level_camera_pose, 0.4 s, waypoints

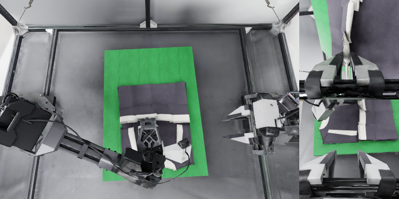R 214 563 87, -69 72 1, 1 0 100, 42. L -8 673 124, -8 62 78, 3 78 -62, 12. Camera 799, 0 96 29, 100 0 0
R554641272431572501501500600042 L498668281492562578503578438012

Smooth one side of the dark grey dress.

L498670281492561579502579439000
